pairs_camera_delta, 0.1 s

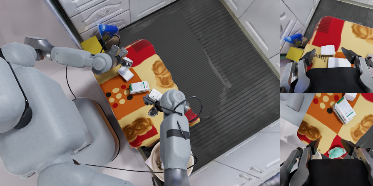R 71 71 1013, -15 12 98, 48 -86 18, 71. L -84 -212 1178, 32 -21 93, 78 61 -13, 84. Camera 1700, 0 -21 -98

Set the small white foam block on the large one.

R: position x=+0 y=+0 z=+0 grip=+1 | L: position x=-1 y=+2 z=+2 rotation rx=+0.0 ry=-0.1 rz=-0.1 grip=-1
